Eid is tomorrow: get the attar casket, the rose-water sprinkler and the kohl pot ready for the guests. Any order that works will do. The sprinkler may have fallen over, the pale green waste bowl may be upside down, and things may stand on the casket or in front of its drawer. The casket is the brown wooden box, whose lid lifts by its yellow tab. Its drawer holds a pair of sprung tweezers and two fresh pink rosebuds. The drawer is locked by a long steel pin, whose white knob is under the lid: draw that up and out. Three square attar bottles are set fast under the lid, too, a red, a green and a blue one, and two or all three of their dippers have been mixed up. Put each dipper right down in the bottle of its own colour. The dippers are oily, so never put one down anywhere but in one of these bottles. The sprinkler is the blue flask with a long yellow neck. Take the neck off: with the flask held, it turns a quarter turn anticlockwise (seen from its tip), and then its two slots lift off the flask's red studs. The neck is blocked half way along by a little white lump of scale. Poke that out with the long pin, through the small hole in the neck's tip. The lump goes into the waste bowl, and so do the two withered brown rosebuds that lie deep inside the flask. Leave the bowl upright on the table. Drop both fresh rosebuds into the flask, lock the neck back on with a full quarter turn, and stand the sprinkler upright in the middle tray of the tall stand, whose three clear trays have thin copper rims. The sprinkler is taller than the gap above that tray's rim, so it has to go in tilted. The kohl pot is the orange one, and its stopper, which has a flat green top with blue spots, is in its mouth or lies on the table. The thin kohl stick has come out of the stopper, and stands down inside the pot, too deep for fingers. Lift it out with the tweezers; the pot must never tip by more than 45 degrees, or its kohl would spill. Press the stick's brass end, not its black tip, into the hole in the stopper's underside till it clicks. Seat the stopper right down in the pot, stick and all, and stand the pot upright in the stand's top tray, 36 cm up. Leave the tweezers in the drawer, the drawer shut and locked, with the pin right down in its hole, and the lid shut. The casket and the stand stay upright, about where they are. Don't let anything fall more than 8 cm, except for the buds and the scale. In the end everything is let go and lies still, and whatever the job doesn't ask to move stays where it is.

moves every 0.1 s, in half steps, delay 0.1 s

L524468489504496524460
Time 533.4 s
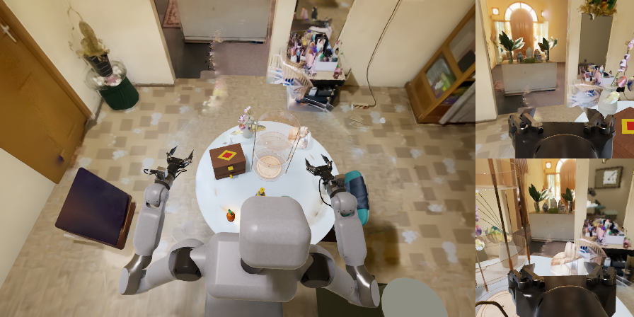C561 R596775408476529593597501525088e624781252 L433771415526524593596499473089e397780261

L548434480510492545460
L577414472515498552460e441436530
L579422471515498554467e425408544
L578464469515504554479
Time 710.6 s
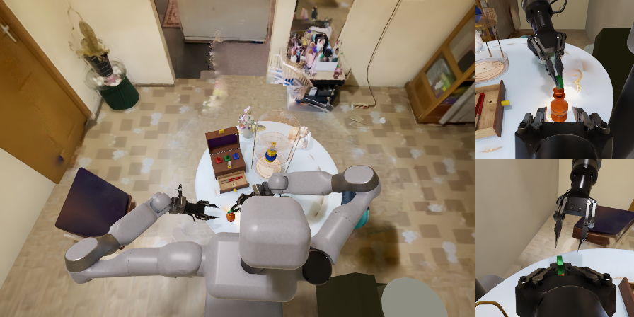C561 R490804340426561472465500594009e616706339 L478806340584554503503500400047e374720271

R500512500
R501514502
R503512501
R501512502
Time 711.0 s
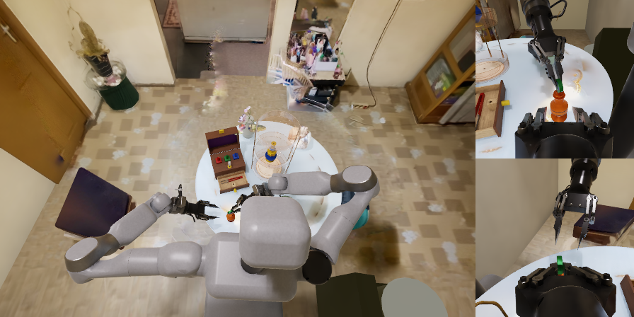C561 R490806340426561472465500594009e616707340 L478806340584554503503500400047e374720271

R500508500
R501506502
R500500500
hold
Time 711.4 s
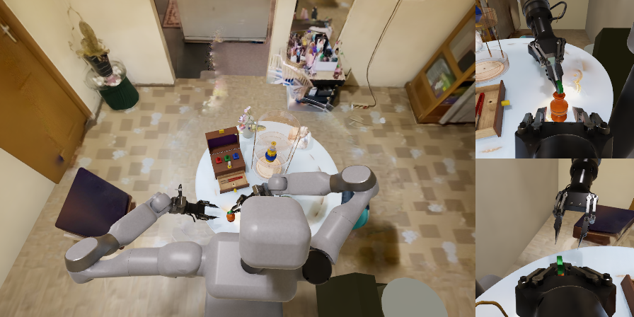C561 R489806340425560472465500594009e615707340 L478806340584554503503500400047e374720271

hold
hold
hold
R500500500500500500518
R500500500500500500518
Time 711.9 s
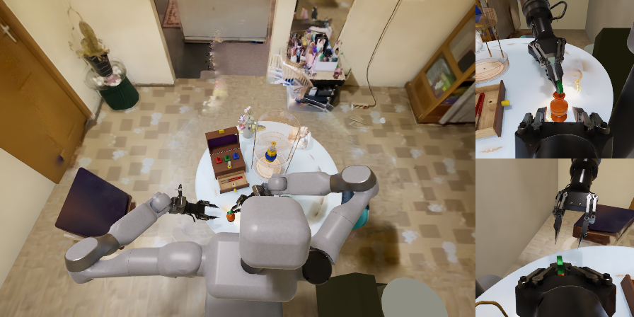C561 R489807340425561472465500594010e615707340 L478806340584554503503500400047e374720271

R500500500500500500515
R500500500501500502505
hold
hold
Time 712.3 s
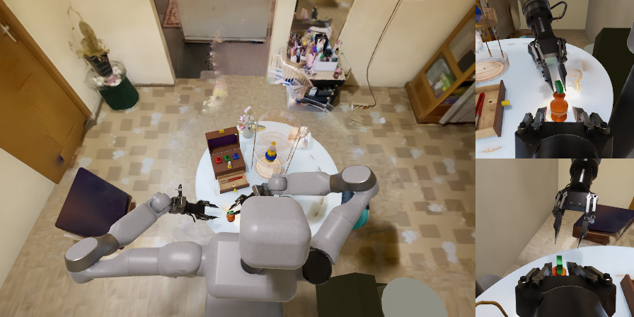C561 R489807340425560472465500594026e616706339 L478806340584554503503500400047e374721275

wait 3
R510452503 L524514508500522500500
R517406506 L549528516500542500500
R525452516 L534522517501530502500
R535526515 L506510511501508502500
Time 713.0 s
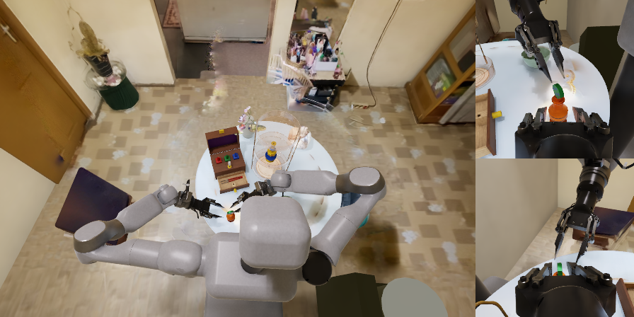C561 R492796341425560472464498593026e619703336 L485809341583554487484501401047e374722287

R528542507 L495502504
R508514505
hold
hold
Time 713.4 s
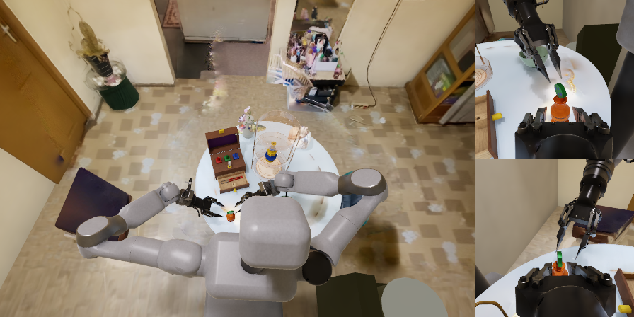C561 R496802342425560472465500594026e621704335 L485809342583554487484501401047e375722291

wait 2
L513510495
L526520490
L532522484
L528520483
L523516487
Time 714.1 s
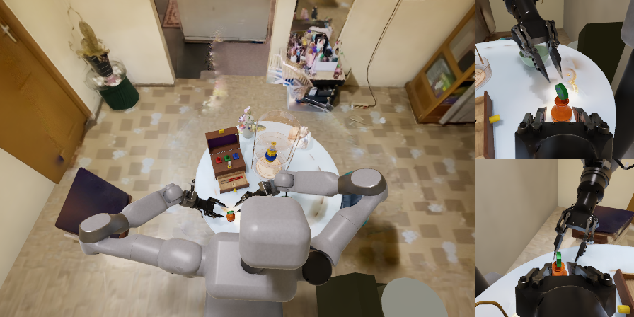C561 R496801342425560472465500594026e621704335 L490813341583554488485502401047e376723294

L514512491
L512510491
L512510493
L514510493
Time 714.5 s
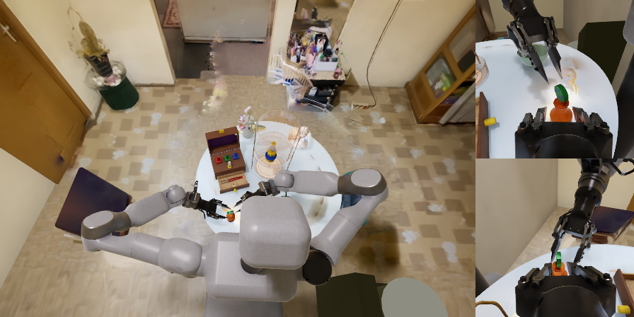C561 R496801342425560472465500594026e621704335 L492815341583554488485501401047e376723296

L514510493
L514510491
L512510491
L506506494
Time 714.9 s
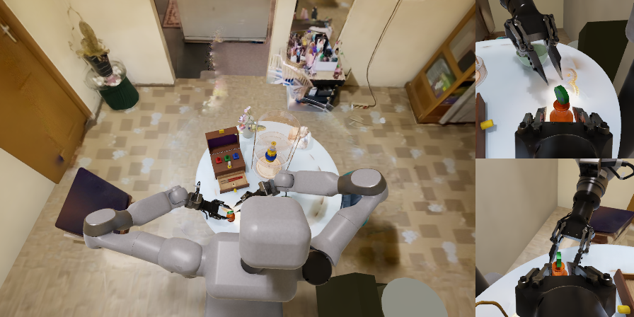C561 R496801342425560472465500594026e621704335 L495816340583554488485501401047e377724298

L502504495
L501502496
L501502496
L501502496
L501502496
L501502497
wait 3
L500500500500500500460
L500500500500500500460
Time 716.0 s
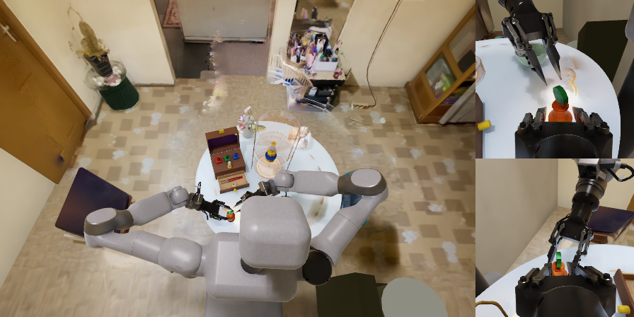C561 R496801342425560472465500594026e621704335 L495816340583554487484501401037e377724299

L500500500500500500463
L500500500500500500474
L500500500500500500474
L500500500500500500474
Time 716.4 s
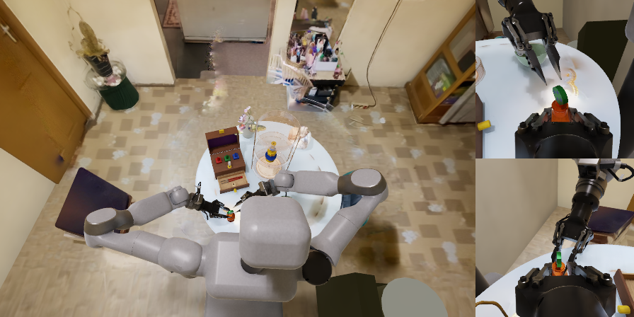C561 R496801342425560472465500594026e621704335 L495816340583554487484501401027e377724298

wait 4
L500478500
L500456500
L489410517495500504490
L476380532491498510490
L472364551491498512490
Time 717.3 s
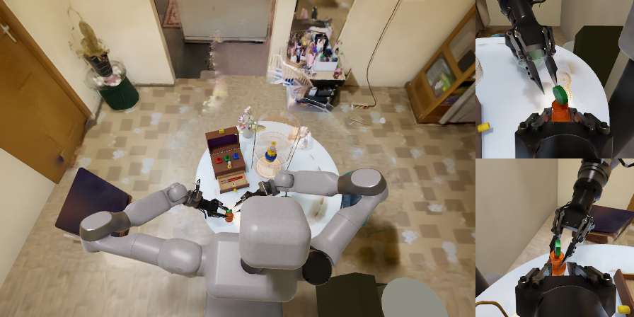C561 R496801342425560472465499594026e621704335 L491803340580558483485492401027e376721294

L472366551491498512490
L492366560495496508490
L511368566498496505490
L535374566e515492558
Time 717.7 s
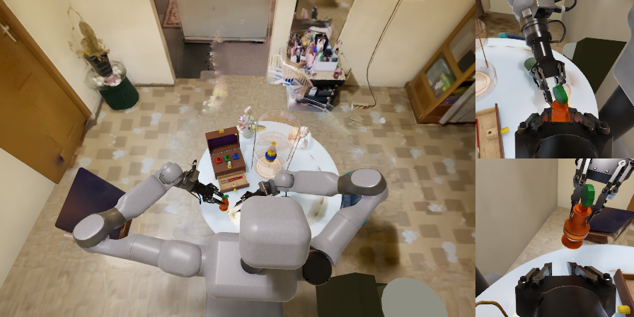C561 R496801342425560472465499594026e621704335 L489778349576562479487483402027e376718296

L547380570506498500490e520490567
L556382565506496498490
L553382564
L554380566504496501490
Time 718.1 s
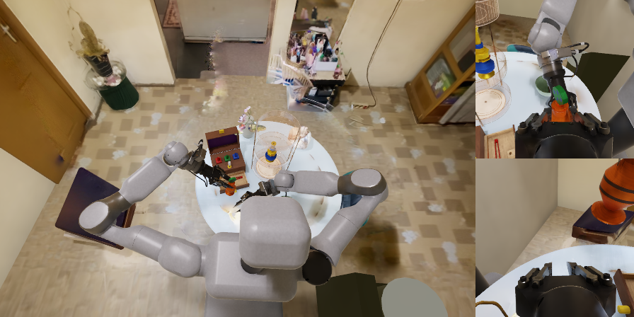C561 R496801342425560472465499594026e621704335 L499756361576563481489484402027e381713309

L552380566
L554378566504496499490
L554380568503496497490
L558382571510492492490e548434544
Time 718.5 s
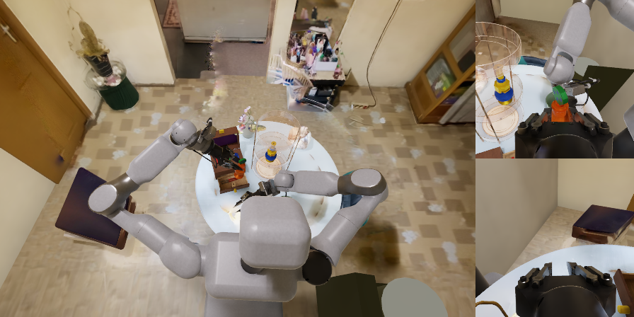C561 R496801342425560472465499594026e621704335 L510734374575564484492484402027e390704322

L559386574515488488490e543434531
L560394578522484485490
L565400580527482480490
L539436543518490485490
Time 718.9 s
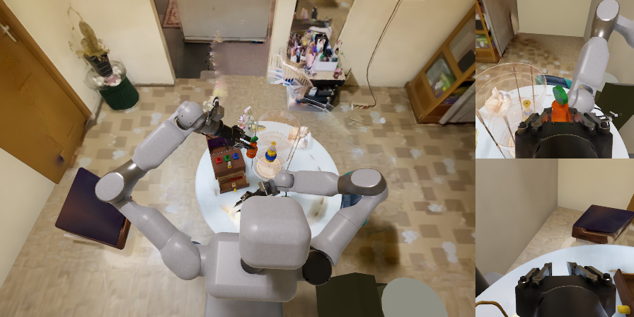C561 R496801342425560472465499594026e621704335 L523714390582557501502498400027e397696328

L512472510506498494490e504488499
L500492500e501490496
L498494501
L500490500
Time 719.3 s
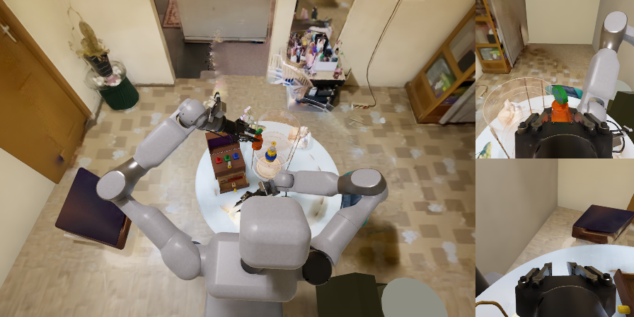C561 R496801342425560472465499594026e621704335 L524712391583555503503500400027e398695329

L500490500
L500492500
L500494500
L500496500
hold
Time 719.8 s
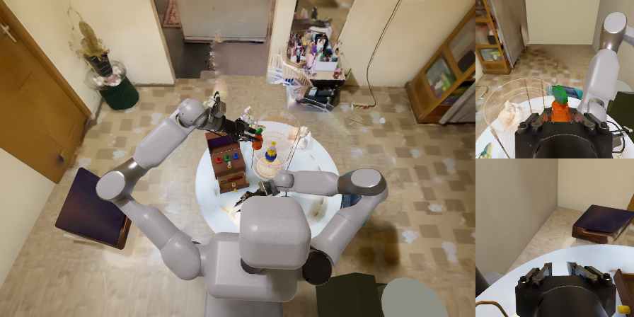C561 R496801342425560472465499594026e621704335 L524711391584555503503501400027e398694329

hold
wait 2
L521498522
L542500544
L533504533
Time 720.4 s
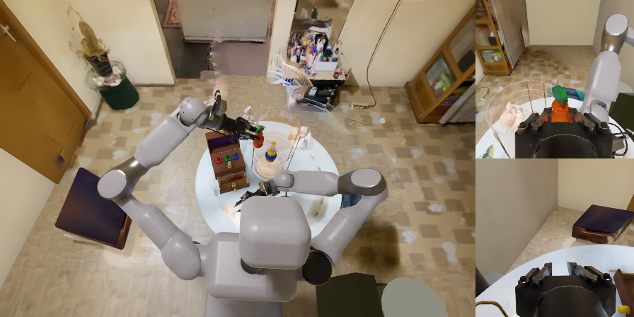C561 R496801342425560472465499594026e621704335 L528710395584554503503501400027e401693331

L530508536e538464518
L539506550e551456522
L529510538
L527506539
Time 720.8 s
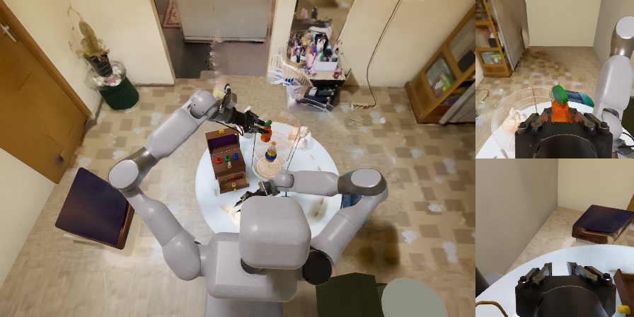C561 R496801342425560472465499594026e621704335 L535711402584554503503501400027e410688337

L539504548
L532508535e547472517
L517530524e525478506
L506544521
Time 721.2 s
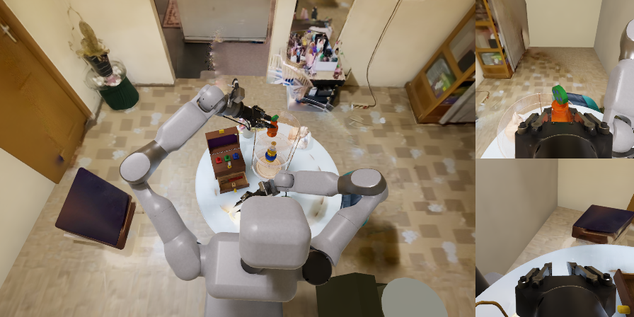C561 R496801342425560472465499594026e621704335 L541711408584554503503501400027e417685341

L510546516
L506542506
L501536504
L499534498e501492497
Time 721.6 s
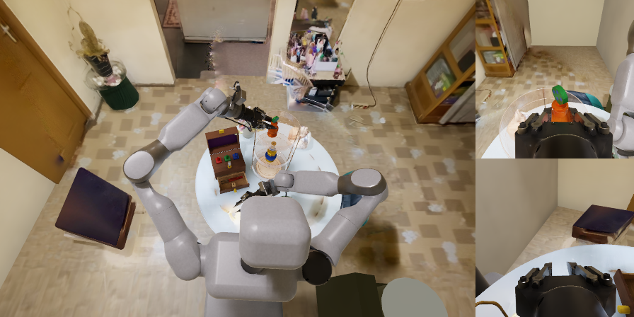C561 R496801342425560472465499594026e621704335 L542718410584554503503501400027e418685341

L497530499e502488495
L496526499
L499522498
L501522497
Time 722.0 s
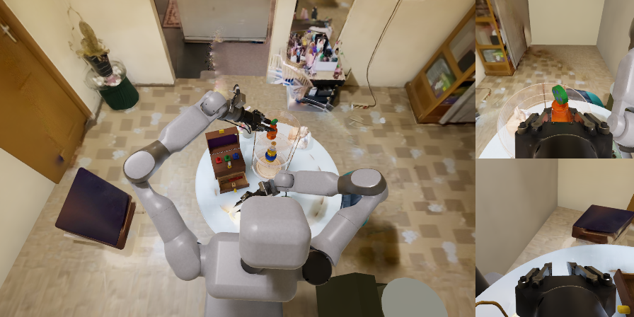C561 R496801342425560472465499594026e621704335 L542721410584554504503501400027e418685341

L499524498
L500520500
L498514501e506490498
L498510501e506488498
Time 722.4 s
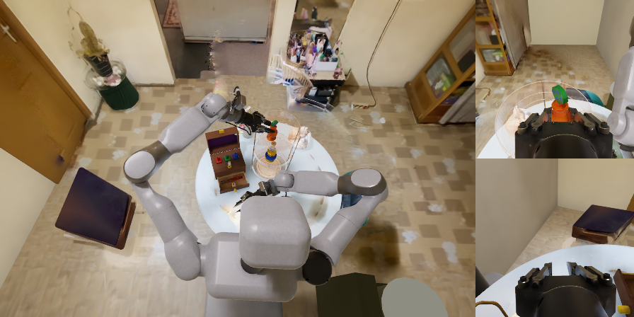C561 R496801342425560472465499594026e621704335 L542724410584554503503501400027e417685341

L497508499
L501504497
L501506497
L501504497
L500504500
hold
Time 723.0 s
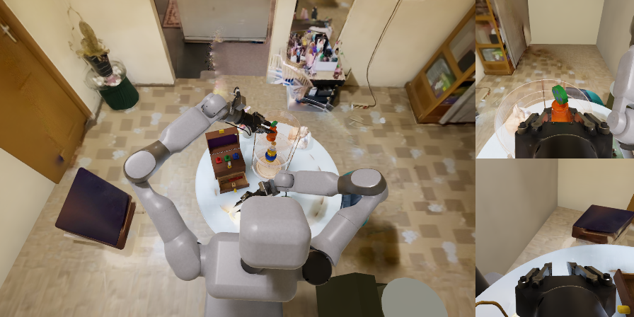C561 R496801342425560472465499594026e621704335 L542725410584554503503501400027e418684341

hold
L500504500
L500508500
L500512500
L500514500
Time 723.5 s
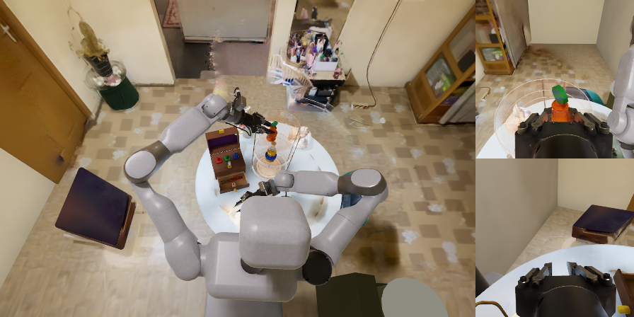C561 R496801342425560472465499594026e621704335 L542726410584554503503501400027e418684341

L498514501
L498516501
L498516501
L500500500
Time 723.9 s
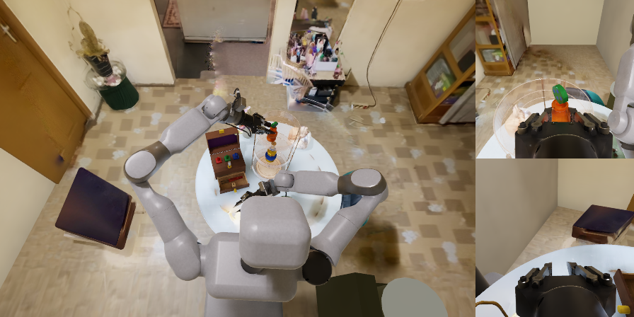C561 R496801342425560472465499594026e621704335 L543726410584554503503501400026e418685341

L500500500500500500490
hold
hold
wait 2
R506512523500520500474 L498502501500500500519
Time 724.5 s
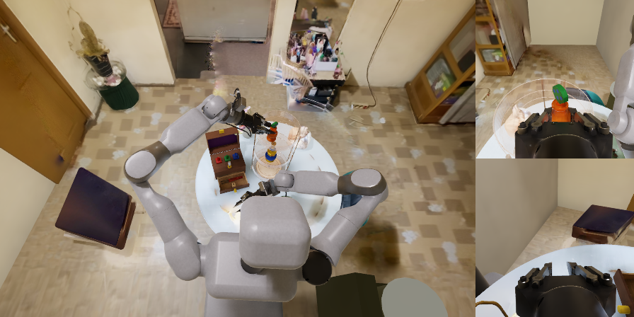C561 R496801342425560472465499594026e622705334 L543726410584554503503501400026e418685341

R514524544500542500474 L500502500500500500519
R521534546498550501484 L500502500500500500516
R519532540496548501500 L500502500500500500505
R519532542496548501500 L476480498
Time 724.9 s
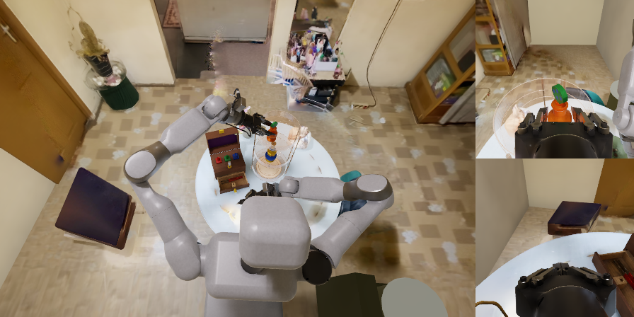C561 R499807354420560499497499600000e627708330 L543726410584554503503501400043e417685340

R518532543498548501500 L452460498498500501500
R517532541498548501500 L416456503
R517532541498548501500 L393468503
R518530543498548501500 L384504504499490503500
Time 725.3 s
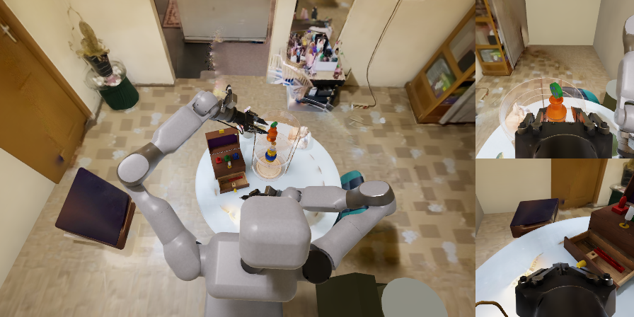C561 R503813365424559528533498594000e630715327 L528720409584554502502500400043e410685335

R517530541498548501500 L394530500499486503500
R515530541499548503500 L422576490498476505500
R512530540499546503500 L442604487498466505500
R506520521498526501500 L456618471496466506500
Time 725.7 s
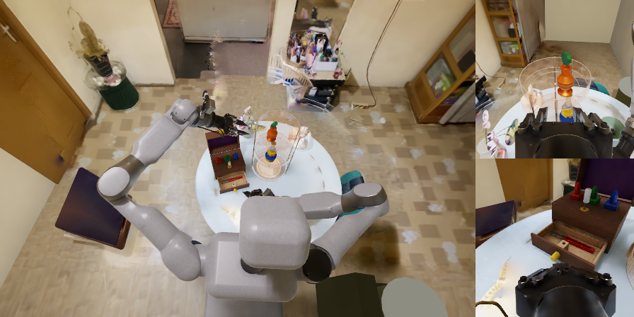C561 R507819376439559553565499576000e629723330 L510732410581556518521501402043e397690324

R498506501498506501500e483494519 L457618471493466505500
Re486480516 L457620471493466505500
L456622471493466505500
L457620471493464505500
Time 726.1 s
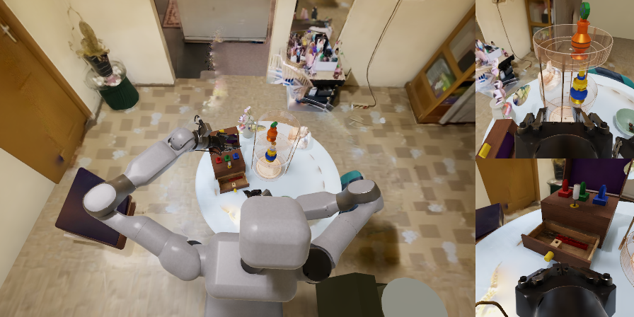C561 R507820376440559554567500574000e626724333 L500754408571559538546501411043e386699313

L457620471493464505500
L457620471493466505500
Re489486510 L456622473493466505500
Re488484513 L456622473495464504500e487548488
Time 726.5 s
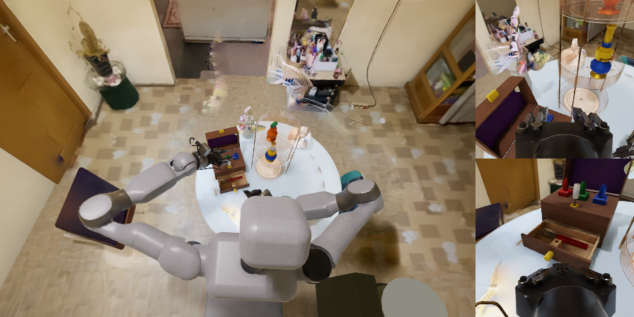C561 R507820376440559554567500574000e626723333 L490777406556562555569501428043e381707307

L457622471493464505500e490548497
L478576476494480502500
L501526485
hold
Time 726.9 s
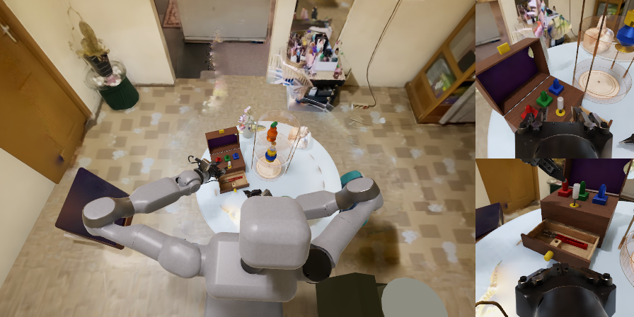C561 R507820376440559554567500574000e625722334 L484793402546565561580501439043e380713307

hold
hold
hold
hold
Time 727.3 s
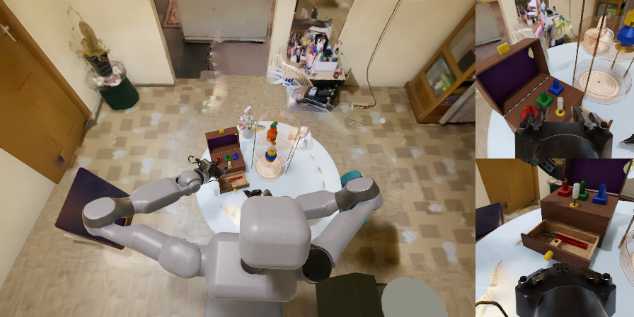C561 R507820376440559554567500574000e624722335 L484793402546564561580501439043e380713307

R491510512 L509510507500500500489
R485518523 L516522515500500500489
R484520525 L518528519498500501492
R484516521 L513526519
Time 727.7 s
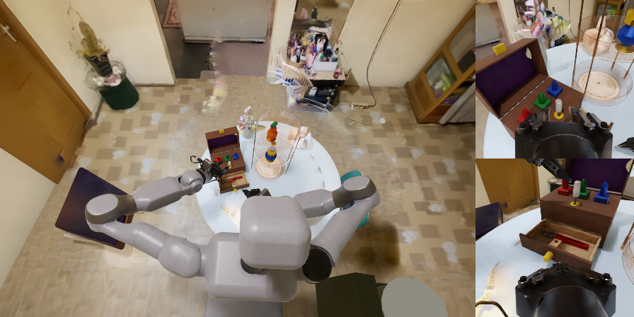C561 R505823379440559554567500574000e621723337 L487796404546564561579501439033e382713311

R486514516e474500522 L510518516
R493508509e481492518 L503510509
R499504504 L503508509
L504510511
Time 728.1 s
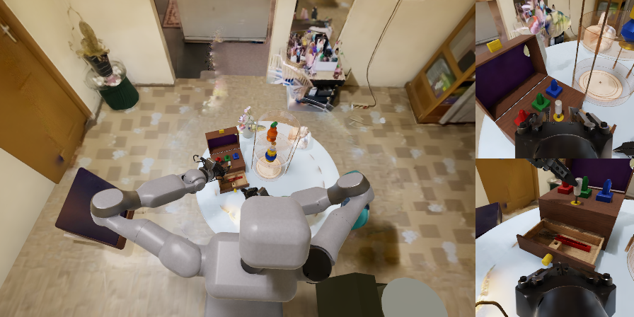C561 R503824380440559554567500574000e618723340 L489798406546565561579501439033e384713316

L504512511
L504512511
L506510511
Re490488508 L503508508
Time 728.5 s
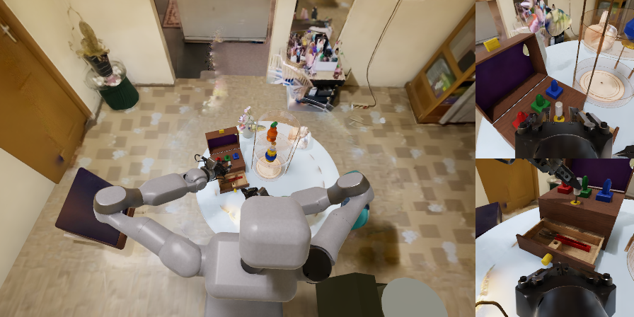C561 R503824380440559554567500574000e618723340 L490800408546565561579501439033e385713318

Re490488508 L499504504
hold
hold
hold
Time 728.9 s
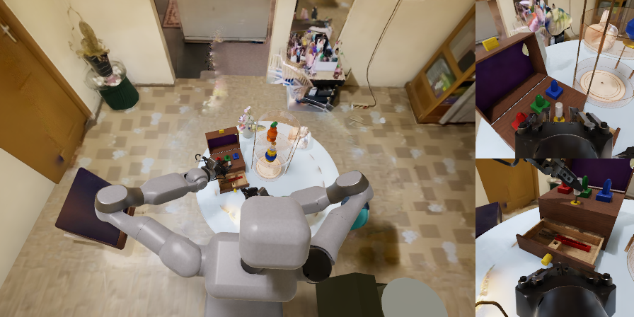C561 R503824380440559554567500574000e617722341 L490801409546565561579501439033e386713319

hold
L500500500500500500467
L500500500500500500467
L500500500500500500478
L500500500500500500488
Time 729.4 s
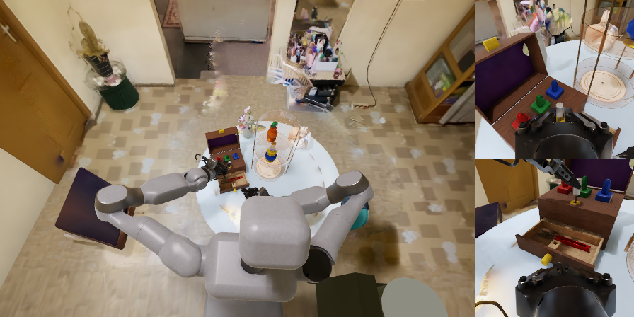C561 R503824380440559554567500574000e617722341 L490801409546565561580501439013e386713319

L500500500500500500488
L500500500500500500488
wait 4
L500486500
L500470500
L501474502
L503486501
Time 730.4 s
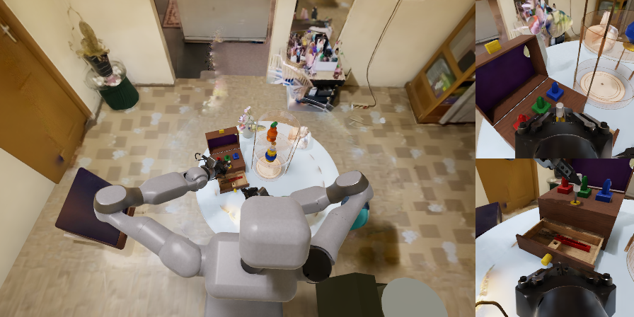C561 R503824380440559554567500574000e617722341 L490798409546565561580501439013e386713318

L500496500
L500496500
L500496500
L500496500
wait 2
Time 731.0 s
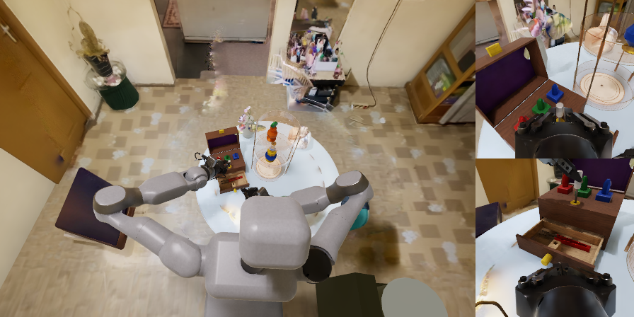C561 R503824380440559554567500574000e616721341 L490797409546565561580501439013e385712318

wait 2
R493500522
R488500543
R484496557
R485496559
R486496556
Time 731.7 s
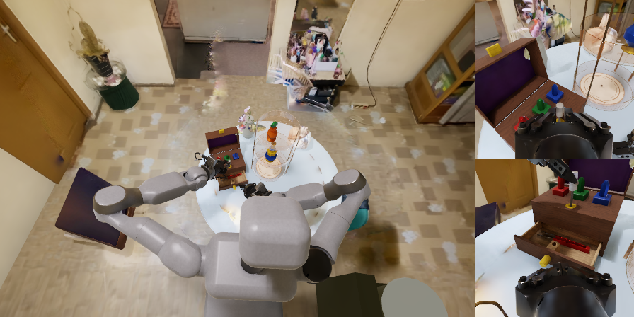C561 R500825389440560554567500574000e614721343 L490797409546565561580501439013e385712318

R487496547
R490496538
R496498523
R496498518
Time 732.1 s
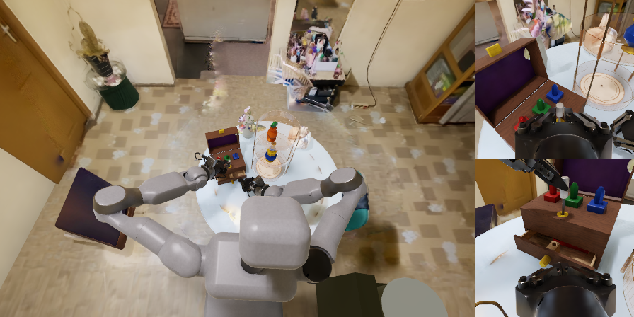C561 R498825396440559554567500574000e611721345 L490797409546565561580501439013e385712318

R494498517
R494498519e486492509
R494498517e486492509
R495498517
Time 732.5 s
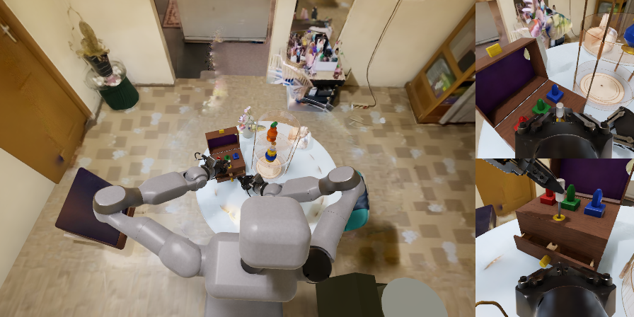C561 R497825399440559554567500574000e609721346 L490797409546565561580501439013e385712318

R495498517
R495498517
R497498510
R499498504
